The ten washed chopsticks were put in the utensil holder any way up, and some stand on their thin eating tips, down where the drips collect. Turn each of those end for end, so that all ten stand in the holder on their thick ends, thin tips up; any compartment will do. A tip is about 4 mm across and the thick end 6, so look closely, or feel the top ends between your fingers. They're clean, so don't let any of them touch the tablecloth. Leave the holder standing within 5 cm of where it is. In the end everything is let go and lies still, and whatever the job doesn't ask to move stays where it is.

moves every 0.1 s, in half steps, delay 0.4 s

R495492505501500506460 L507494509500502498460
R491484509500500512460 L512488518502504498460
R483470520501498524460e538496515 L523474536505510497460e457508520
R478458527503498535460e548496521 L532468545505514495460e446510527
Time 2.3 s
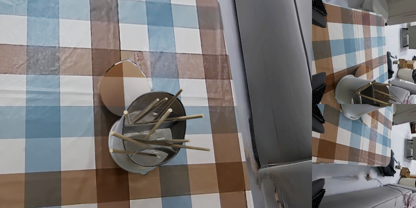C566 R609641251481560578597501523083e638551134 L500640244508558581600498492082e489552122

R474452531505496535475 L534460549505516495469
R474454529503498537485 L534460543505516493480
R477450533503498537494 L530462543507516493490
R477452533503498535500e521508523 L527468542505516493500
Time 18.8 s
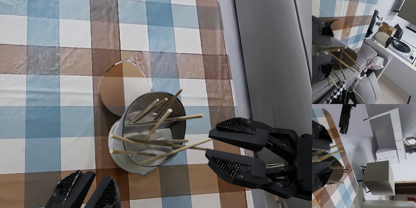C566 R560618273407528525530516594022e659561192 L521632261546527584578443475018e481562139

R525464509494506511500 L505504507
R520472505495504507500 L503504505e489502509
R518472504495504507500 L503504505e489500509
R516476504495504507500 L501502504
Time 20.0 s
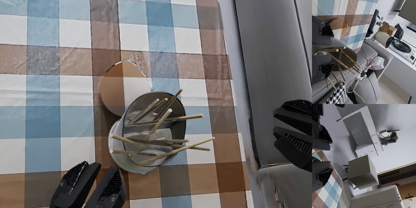C566 R574598277406511534535534587022e669554186 L523634264547527584578443475018e481564143

R504496501
hold
hold
hold
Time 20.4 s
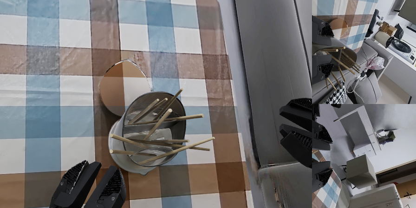C566 R574596278407509535536535586022e669553186 L523634264547527584578443475018e481564143

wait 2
L503500506498500498500
L508502513499500496500
L514504528
L521510537
L518506533
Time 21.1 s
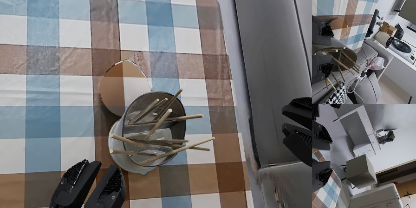C566 R575595278407509535536536586022e670553186 L523634265547528584578443475018e481565144

L513504522
L505504511500502500482e492502515
L501502504500502500482e489500509
L496500501502500502488
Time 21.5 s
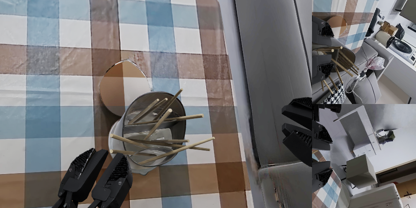C566 R575596278407509535536536586022e670553186 L526636270547527584577441476018e483567148

hold
hold
hold
R498500500495504505500 L488484498
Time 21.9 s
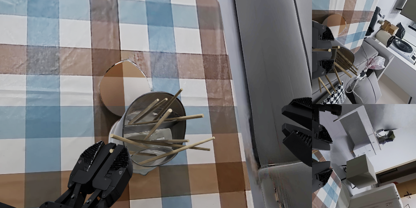C566 R575596278407509535536536586022e670553186 L528636272548527584577441475005e483568151

R498498502491506509500 L476468497
R496498501488510513500 L462452497
R495494503486514514500 L456444496
R492496501486514514500 L454440496
R494496499491508509500 L470462496
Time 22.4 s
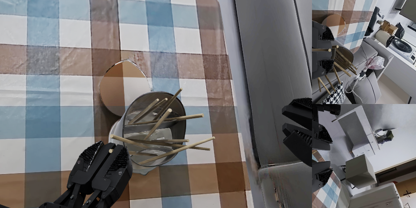C566 R575595278407508536536539585022e669553185 L526634272547527584577442475005e481567149

R494496499491508509500 L470462496
R495492503488512513500 L464450495
R492494501486512514500 L454438498
R494496501491508509500 L470460496
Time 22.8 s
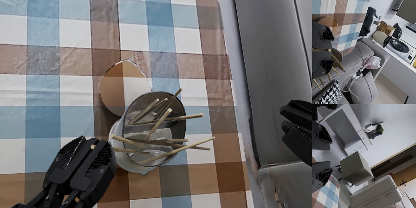C566 R574595278410504543539550577022e668554182 L518624272547527584577442475005e473562145

R496496501488510511500 L478456501501500496496
R495494503484514516500 L477440505499502492496
R492494499484514516500 L474434511501502492496
R492492501481516518500 L496448518502502484496
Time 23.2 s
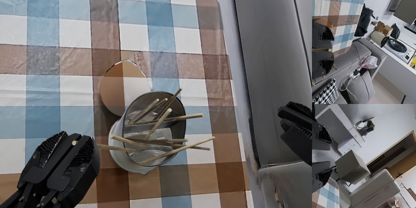C566 R573594278413500549540560570022e666556179 L511614271547527584577442475005e467557142

R492492501479520521500 L515458522502502472496
R490492501477520523500 L525464526503502466496
R490492501477520523500 L525472526503502466496
R490490501477520523500 L525478524503502466496
